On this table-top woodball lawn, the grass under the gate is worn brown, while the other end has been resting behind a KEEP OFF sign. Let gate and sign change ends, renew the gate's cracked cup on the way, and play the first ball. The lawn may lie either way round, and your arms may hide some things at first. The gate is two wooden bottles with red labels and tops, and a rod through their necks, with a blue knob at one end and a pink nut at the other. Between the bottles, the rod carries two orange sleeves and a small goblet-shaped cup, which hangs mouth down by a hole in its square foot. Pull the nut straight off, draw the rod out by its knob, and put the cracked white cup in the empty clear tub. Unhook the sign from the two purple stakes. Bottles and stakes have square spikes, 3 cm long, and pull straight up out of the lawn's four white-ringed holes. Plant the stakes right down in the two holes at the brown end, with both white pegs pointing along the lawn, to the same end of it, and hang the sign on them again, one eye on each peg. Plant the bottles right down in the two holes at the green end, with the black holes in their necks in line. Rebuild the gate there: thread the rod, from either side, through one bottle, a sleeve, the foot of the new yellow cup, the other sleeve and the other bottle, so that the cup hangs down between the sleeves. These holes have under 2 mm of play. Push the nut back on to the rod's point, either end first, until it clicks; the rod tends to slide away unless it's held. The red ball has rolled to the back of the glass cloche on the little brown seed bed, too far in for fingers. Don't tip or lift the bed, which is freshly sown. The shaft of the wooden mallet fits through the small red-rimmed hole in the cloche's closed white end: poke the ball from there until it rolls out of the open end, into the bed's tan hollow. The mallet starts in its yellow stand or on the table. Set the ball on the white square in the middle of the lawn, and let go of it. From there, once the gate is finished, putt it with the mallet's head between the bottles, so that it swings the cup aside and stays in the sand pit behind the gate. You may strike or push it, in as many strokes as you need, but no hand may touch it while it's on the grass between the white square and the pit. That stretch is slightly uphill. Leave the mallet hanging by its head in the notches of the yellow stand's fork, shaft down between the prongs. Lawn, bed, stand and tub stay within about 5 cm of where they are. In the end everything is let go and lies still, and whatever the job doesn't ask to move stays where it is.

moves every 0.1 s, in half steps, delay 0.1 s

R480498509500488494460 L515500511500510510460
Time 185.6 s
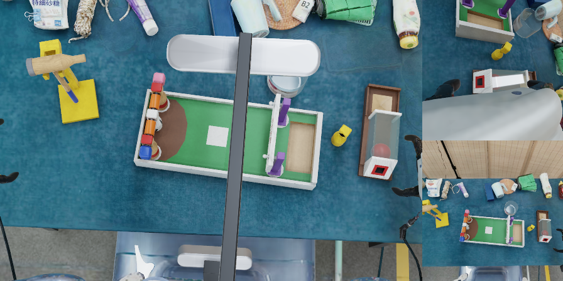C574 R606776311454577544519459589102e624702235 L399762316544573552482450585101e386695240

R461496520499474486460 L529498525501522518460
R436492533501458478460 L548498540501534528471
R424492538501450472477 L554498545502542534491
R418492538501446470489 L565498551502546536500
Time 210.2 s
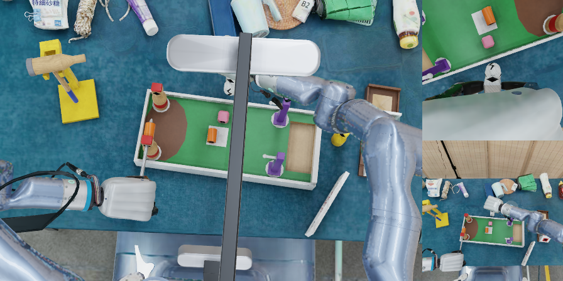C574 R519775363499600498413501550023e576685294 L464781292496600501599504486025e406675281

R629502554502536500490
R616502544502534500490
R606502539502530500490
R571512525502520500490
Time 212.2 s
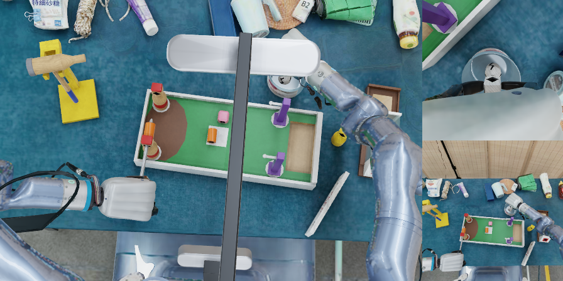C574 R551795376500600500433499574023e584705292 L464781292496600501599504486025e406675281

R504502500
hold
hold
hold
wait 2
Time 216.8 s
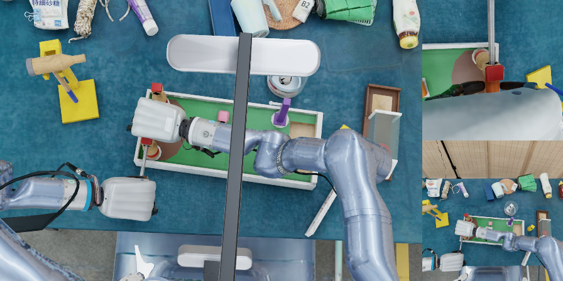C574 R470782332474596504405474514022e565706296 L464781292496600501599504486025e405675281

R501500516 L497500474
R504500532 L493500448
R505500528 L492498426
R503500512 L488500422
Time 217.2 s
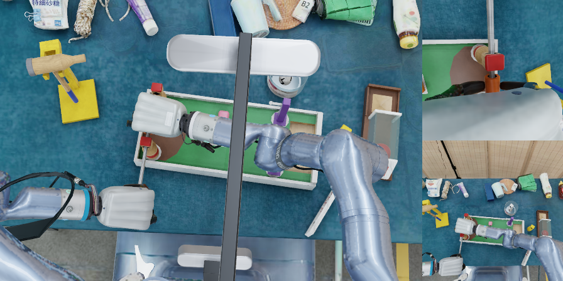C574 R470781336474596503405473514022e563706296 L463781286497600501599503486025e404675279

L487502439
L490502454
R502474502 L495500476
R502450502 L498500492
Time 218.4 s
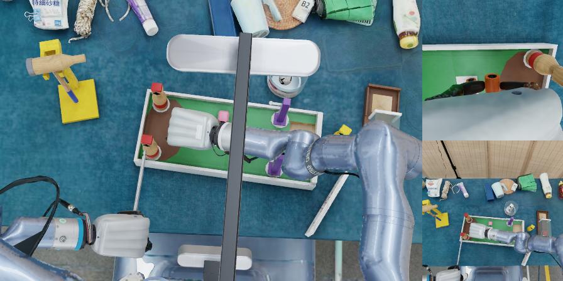C574 R495789328500600500401500515022e575695295 L461781274496600500599504486025e400675274

R545552484497500488490
R524554493500500494490
R508544496
R502530498
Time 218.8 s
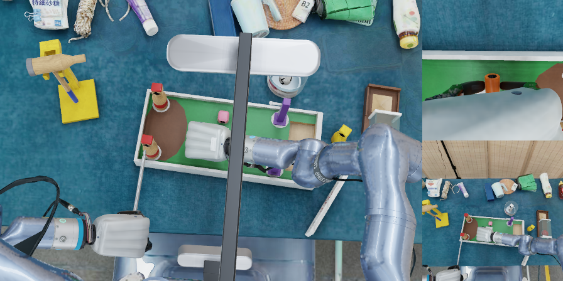C574 R503799324508600499401508515022e576698295 L461781274496600500599504486025e400675274

R500514500
R500506500
hold
hold
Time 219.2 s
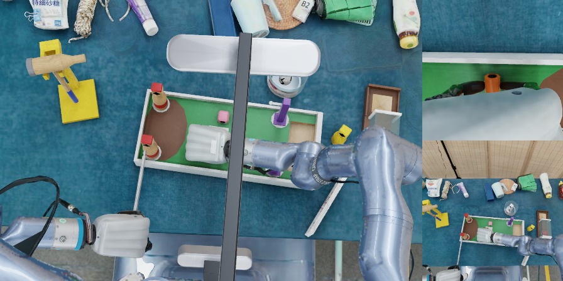C574 R503802324508600499401508514022e576701295 L461781274496600500599504486025e400675274

hold
R500500502498502500527 L490482500
R500500500498500500527 L482462501
R500500500500500500519 L456442504500498498490
R500500502502500500505 L436432507
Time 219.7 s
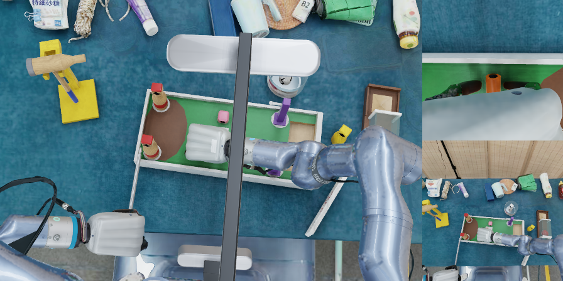C574 R503802324508600498401508515035e576700295 L458776274497600500599503487025e401670272

R498474500 L443440519500498498490
R496452498 L465448528498498496490
R508438508500502500500 L498468542
R525442513502504498500 L520484551500500498490
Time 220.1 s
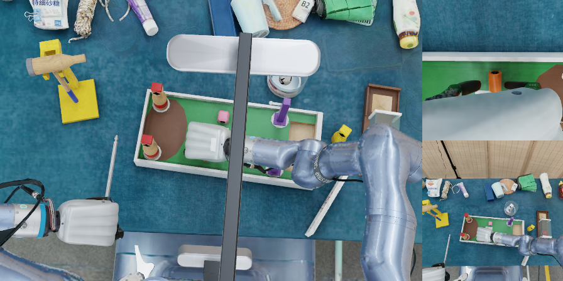C574 R503797324508600498401508515036e578696295 L449765279498600498599502489025e404662268

R567448525504512494500 L557508565500500498490
R598450531504520492500 L582526572498500498490
R624458542504526492500 L601538567
R630466546506528492500 L603544561
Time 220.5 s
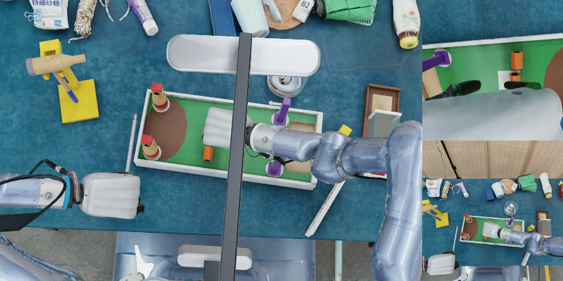C574 R517787329511599499404511525036e585685291 L461768292499600498599500489025e408664276

R620472546508526492500 L607550553498500498490
R604474541508524494500 L609550551496502498490
R573480528506518498500 L608552547
R553484519504512498500 L610552545
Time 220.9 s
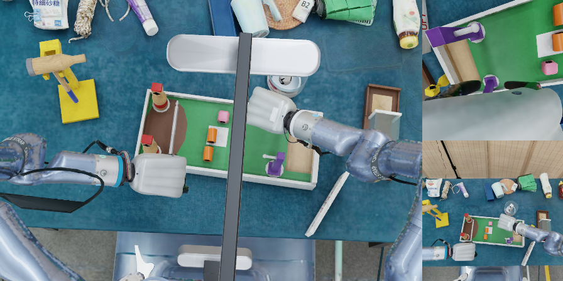C574 R539781338516599501410514541036e593678285 L482777303500600496599500488025e415675289

R524492509502506500500 L612554537498502500490
R510496504 L614554533
L599548525498502500490
L583542518496502500490
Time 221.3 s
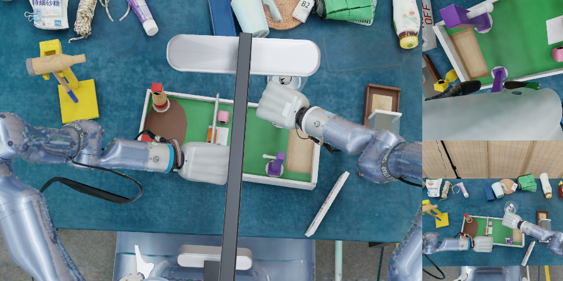C574 R544780339516599502412513545036e595677283 L504788311500600496599500487025e427688299

L549542512
L524544503
L506536498
L500526496
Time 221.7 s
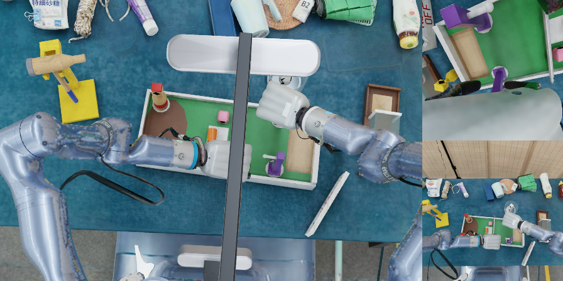C574 R544780339516599502412513545036e595677283 L513796313499600494599500486025e435697302

L500514498
L498506498
L498504498
L498504498
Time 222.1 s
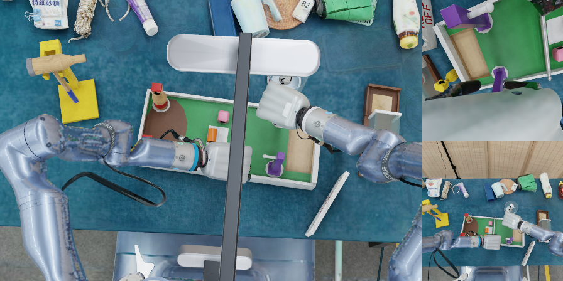C574 R544780339516599502412513545036e596676283 L513798313500600495599499486025e435699302

L498504498
L498502498
L498502498
L498502498
L498502498
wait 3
R525494487500504500500 L500502498500500500528
R553486473500508500500 L500502498500500500528
R583486478498514498500 L500502498500500500519
R596486489500518496500 L502498502500502500506
R605496519502526494500 L502474502
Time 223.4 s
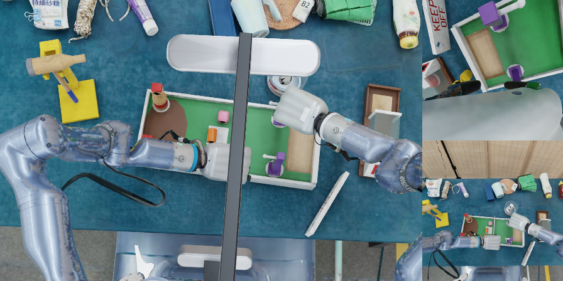C574 R555778336516599500415514551036e600673278 L513799313499600494599500486039e435699302

R606504543502530492500 L502450504
R595508555502530492500 L507432522508500498491
R581510556504526492500 L510430538514498495491
R554512539502518494500 L531424565524498491500
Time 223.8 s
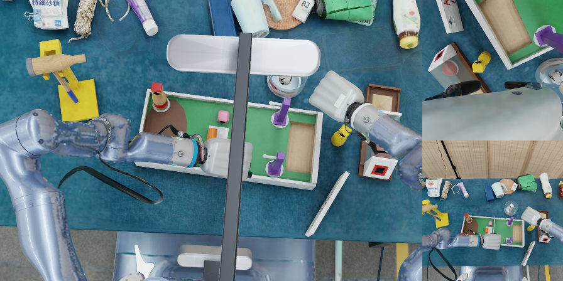C574 R575778344521598498427517567036e602673275 L513790314500600496599500485040e435692302

R537508528500512496500 L548422582533500488500
R517504513 L578428584537500488500
R506502506 L596442579538498490500
L603454565534498494500
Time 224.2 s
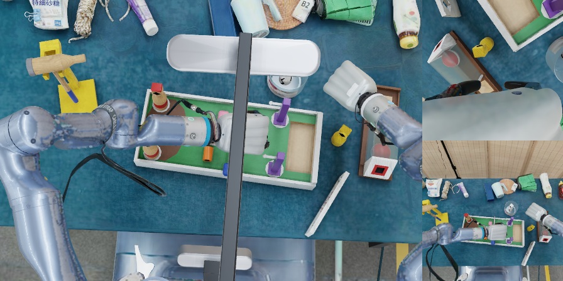C574 R581779348523597497433518572036e602675277 L525776330506598520599497485039e436688302

L597462557530498499500
L576476544522498501500
L556486535516498501500
L531512529508498502500
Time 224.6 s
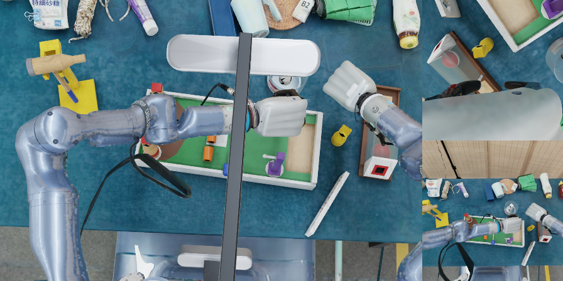C574 R581779348523597497433518572036e602675277 L541770341507592539599499486039e444693303

L517530525
L507534518
L507524512
L506510504502502500464
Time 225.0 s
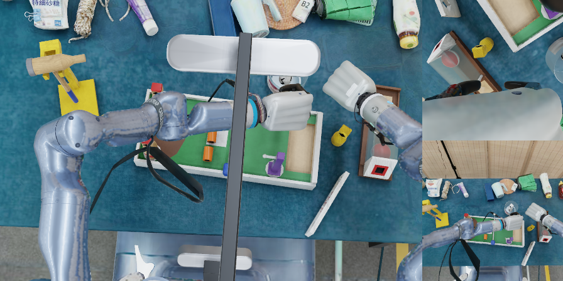C574 R581779349523597497433518572036e602675277 L544775346506591541599500487039e450697304

L502502502502502500464
L504496500502502500491
L502496502502500500490
L502496502502500500490
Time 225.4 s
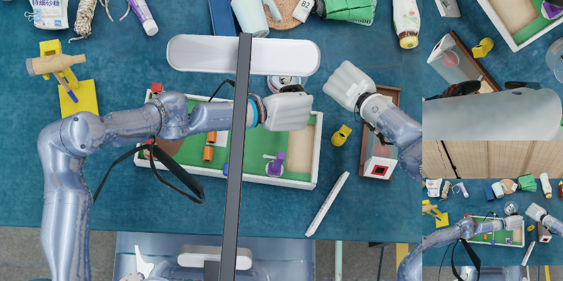C574 R581779349523597497433518572036e602675277 L544776346506591541599500486015e451698304

L502496502
L502496502
L502496502
L502496502
L502496502
hold
R485484525506496502505 L502474502
R472466549510492504505 L500452502
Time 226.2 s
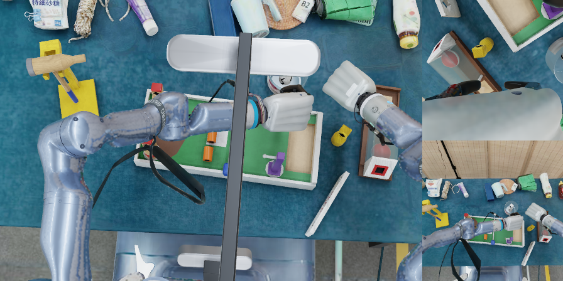C574 R581779349523597497433518572036e602675277 L545775346505591542599501486015e451697304

R454444582516488503500 L500434502
R447432601520486503500 L498428500
R427432598520484503500 L476440491498504498490
R416440588518482503500 L451454484498508500490
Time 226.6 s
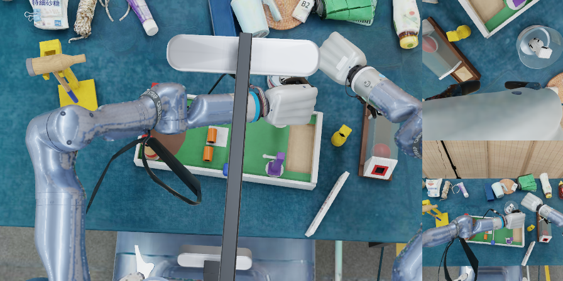C574 R572769365520598508427509568038e597675281 L544763345506591541599500485015e448687303

R399448573516480503500 L415464472498510502490
R397454567518478501500 L392460463498512500490
R382466546514478501500 L380460460496512500490
R369476530512478501500 L380460458498512502490
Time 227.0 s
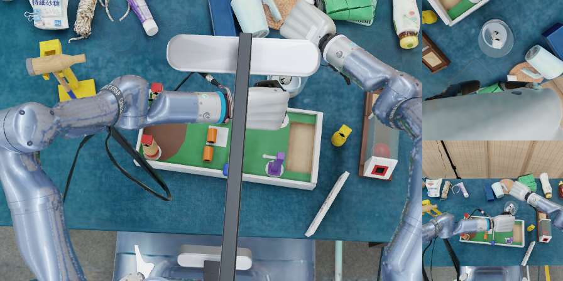C574 R553759379516596522419500558038e588677287 L527755339509592538598499478015e436675298

R360488509508478502500 L384458454498510502490
R362498497506478502500 L382458454498506500490
R363508483504478500500 L382458454498504500490
R363514475502478500500 L382460452498504502490
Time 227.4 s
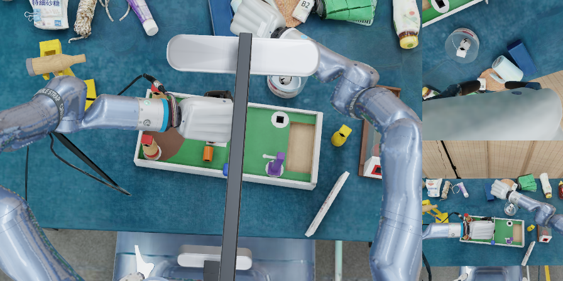C574 R526756381512595530411497545038e578680292 L503747330511593536596499472015e423663287

R366522458498480500500 L394460453
R371528448498480500500 L404464457
R377538436494480500500 L430474467
R381542432492478500500 L451482478
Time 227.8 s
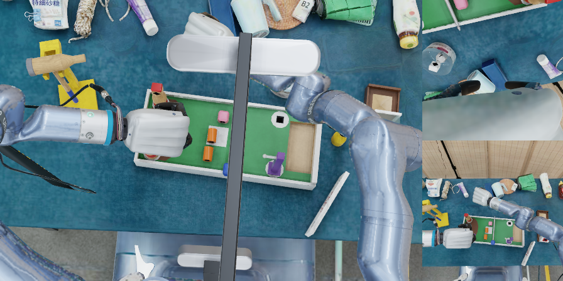C574 R500761373508594532405498532038e569684295 L483739321511593536596500471015e416655275

R388546427492480500500 L477492487
R396546427492480500500 L490498496
R419546438490484500500
R438540455496486498500
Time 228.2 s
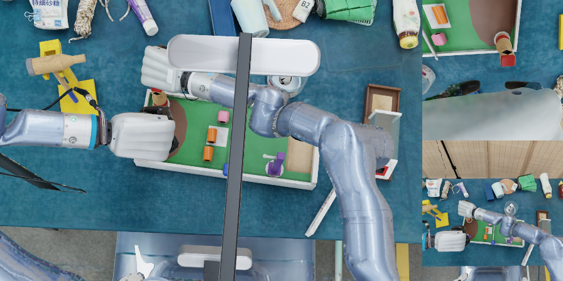C574 R479770359504596527402499518038e559690297 L479737319511593535596500471015e414654272

R469544483498494498500
R486550499
R498544508
R500532506
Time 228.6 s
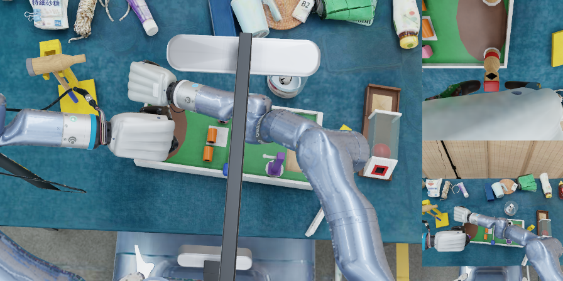C574 R473778356504597525401500514038e552696297 L478737319511593535596500471015e414654272

R502516504500500502460
R502506502500500500460
R500500500500500500484
R500502500500500500483
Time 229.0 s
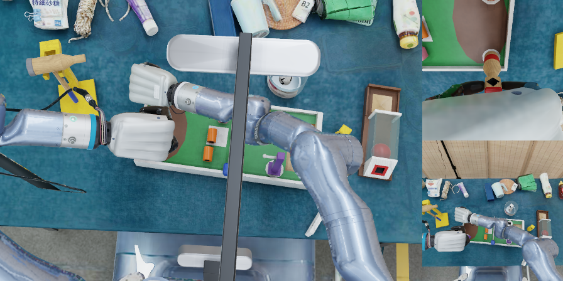C574 R473781356503597525401500514024e551699296 L478737319511593535596500471015e414654272

R502502500500500500483
R502500500500500500483
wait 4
R502478500 L491524482498500502490
R500456500 L480550467496500504490
R500436504 L468576452492498506490
R500430504 L461588446492498504490
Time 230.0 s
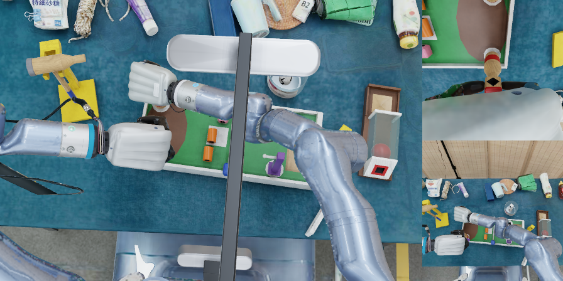C574 R473776356504597525401500514024e552695296 L476744315509594534596501471015e413656273

R520442503 L448580456492496504490
R540460502 L437566473492494506490
R582478502 L432540505496494504490
R610484503 L433522527496496502490
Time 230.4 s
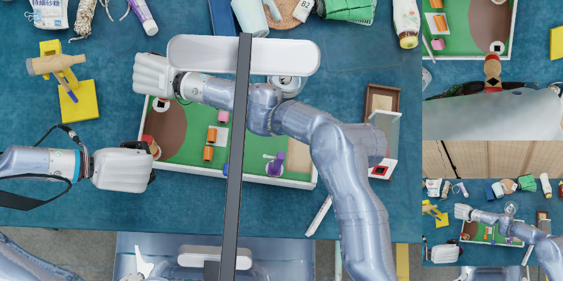C574 R479767356503597525401500514024e558686296 L464758308505595530596504474015e408662275

R630490500 L445504561500494500490
R630490496 L458492580504494500490
R630494488 L489488599508494496490
R629496484 L513488607510494496490
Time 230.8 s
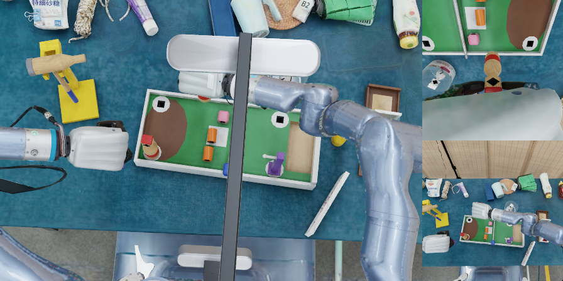C574 R503765355504597525401500514024e574680293 L453759321502595531598505478015e407668278

R629498478 L539496606510494494490
R629500476 L553502606512494493490
R621500472 L569512597510494494490
R613500473 L577518592510494494490
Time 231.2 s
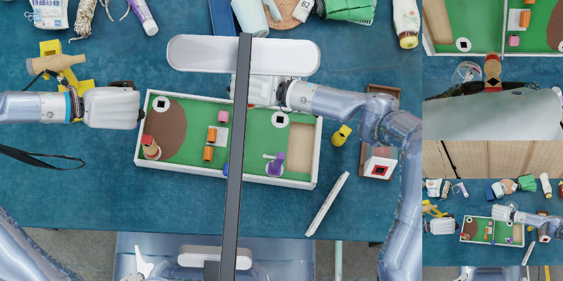C574 R529766350504597525401500514024e587677288 L460759343504593537599503483015e411676286

R585504480 L565522569508496496490
R563510487 L551524552506498496490
R530520495 L525530527
R512530499 L512534509
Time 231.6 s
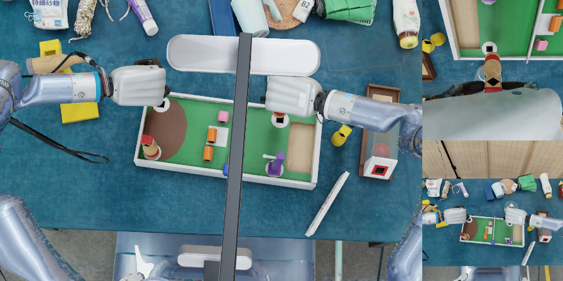C574 R544768346504597525401500514024e595678284 L471764355505591541599501486015e416685293

R498522500 L504522502
R498506500 L502506502
R498498504
R498498504
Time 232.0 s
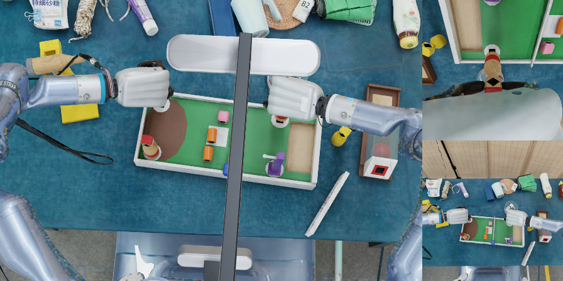C574 R545771346504597525401500514024e595681284 L472768356506591541599500486015e417689294

R498498504
R498496502
R498496502
R498496502
R498496504
R498496504
R500498502
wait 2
R502502502500500502490 L500504500498496502490
R504504502500502504490 L500508500496492502490
R502514500 L500514500
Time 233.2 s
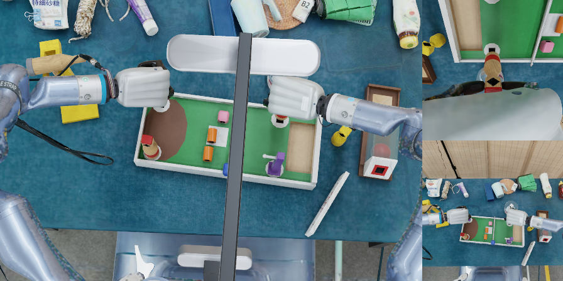C574 R546771346503597525401499514024e595681285 L472768356505591541599500487015e417689294

R500518500 L500518502
R498522500 L500524500
R498522500 L500524500
R498520500 L500522498
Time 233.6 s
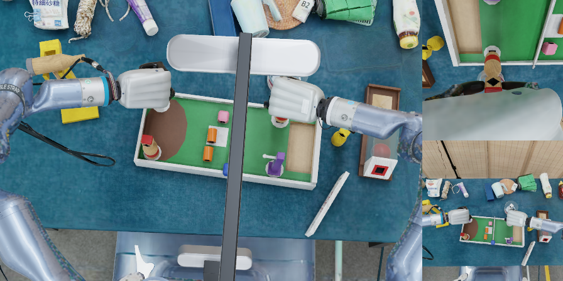C574 R546775346502597525401499515024e596685285 L472772356504591540599501489015e417690295

R500518502 L500518498
R500510502 L500512498
R498510502 L500512498
R498512502 L500514498
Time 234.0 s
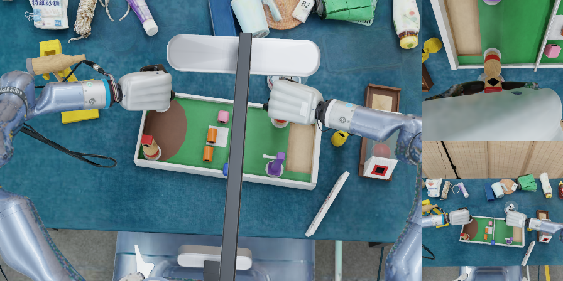C574 R546778346502597525401499515024e596687286 L472775356504591540599501489015e417693295

R500516502 L500516498
R500510502 L500512498
R500504502 L500506498
hold
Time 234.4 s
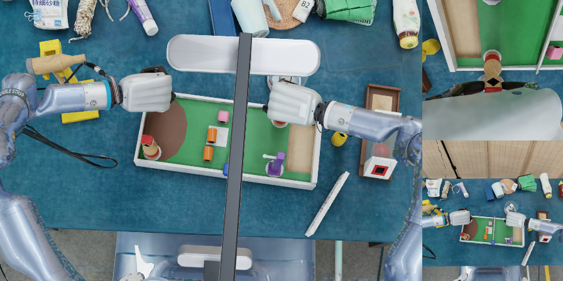C574 R546780346502597525401499515024e596689286 L472777356504591540599501489015e418695295

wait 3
R498500502500500500526 L500502498500500500527
R498500500500500500526 L500502498500500500527
R500500500500500500518 L500502500500500500516
R500500500500498500505 L500502500500500500505
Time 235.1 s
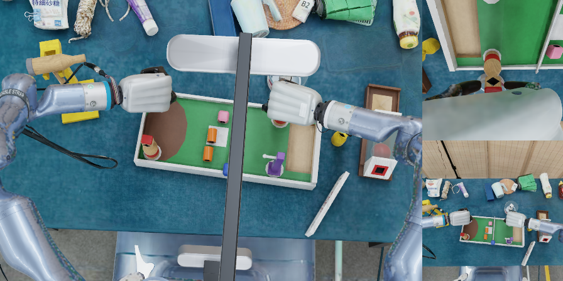C574 R546780346502597525401498515036e596690286 L472777356504591541599501489028e418695295

hold
hold
R498502496
R498482490 L500478490
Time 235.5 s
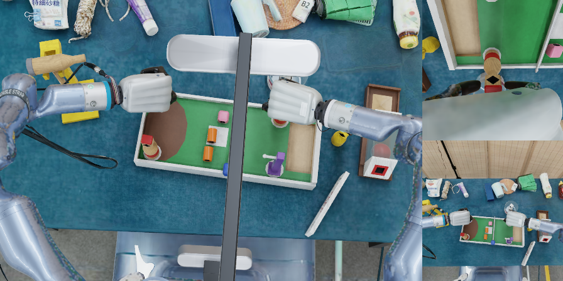C574 R546780347502597526401498515037e596689286 L472777356504591541599501489029e417694295

R497460486 L497456480
R502452490500502500500 L507452480498500500500
R508456494 L521462481496500500500
R524472509500510498500 L561478469486502501500
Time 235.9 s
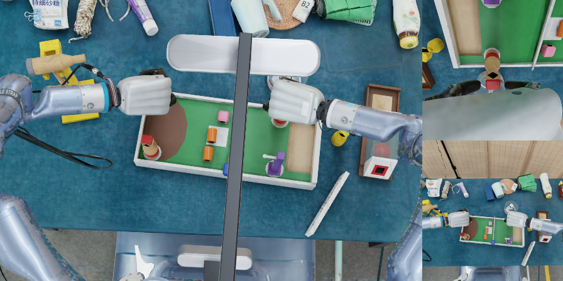C574 R546773344502597525401498515037e597683284 L474771352504592539599500488029e417687294

R541486524500516496500 L592490459476502501500
R558494533498520496500 L616496450472504501500
R570496539498524496500 L620496448472504501500
R560496533500520496500 L621496444474502501500
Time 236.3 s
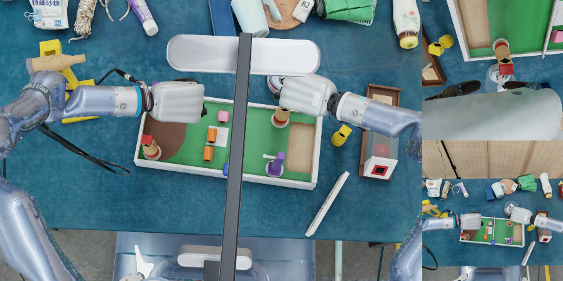C574 R554770349506597524403500525037e598680282 L492769342504597522599499487029e424680296

R541498522500514496500 L623498440474502503500
R520500509500506498500 L621496438476502505500
R510500504 L621494438480502505500
L617494436482500505500
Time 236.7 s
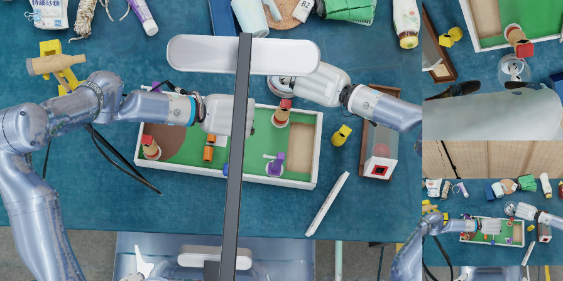C574 R561770353510597523406502533037e599680282 L517768330502600504599499486029e438676299

L613494436482498505500
L590498450486498505500
L570504461490500502500
L537526478
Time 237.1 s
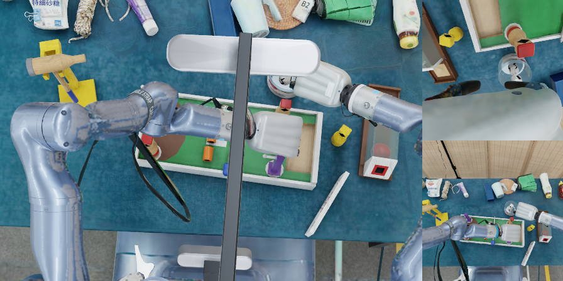C574 R561770353510597523406502533037e599680282 L537767319499600493599500486029e451676300

L517540487
L502542496
L500532498
L500516498498498500467
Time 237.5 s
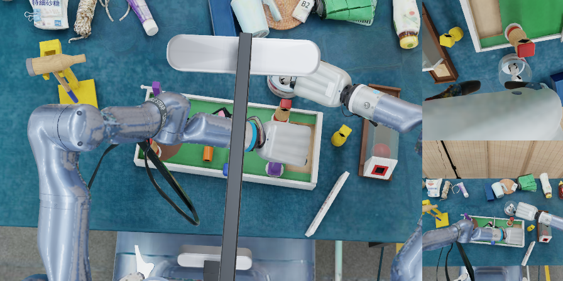C574 R561770353510597523406502533037e599680282 L540774316499600492599500486029e454681302

L500504500498498500467
L502498502500500500489
L500498502500500500490
L500500500500500500490
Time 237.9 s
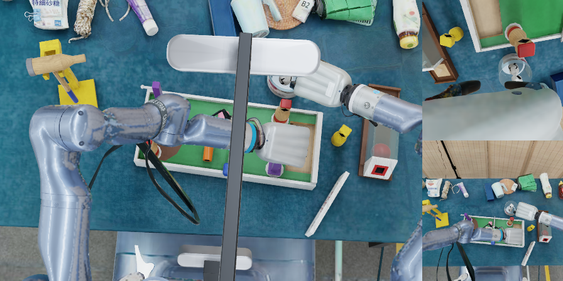C574 R561770353510597523406502533037e599679282 L540776316499600491599500487015e454682302

L500500500500500500490
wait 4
R490472510500502502500 L500478500
R483444521502502504500 L500456500
R469416532504500504500 L502438502
R464408536504502506500 L500434500
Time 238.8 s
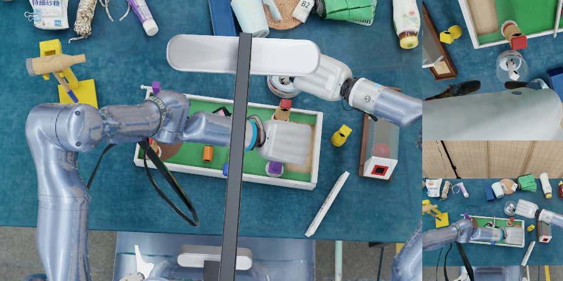C574 R559763355509597522406500535037e597676281 L540770316499600491599500487015e454678301

R446424535502500506500 L486450493502502502490
R429444531 L469468487500504504490
R411470524498496504500 L435488473496508506490
R401486519496496506500 L410496462496510506490
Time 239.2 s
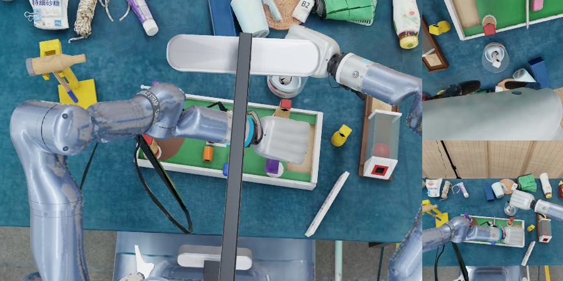C574 R548750362505597522406497535037e591669282 L536762313497599490599502484015e451668297

R386514504492494506500 L390506455494510510490
R376528496490492506500 L386504457496510510490
R373542480486492505500 L382506462498510510490
R376548472486492503500 L382506462498508510490
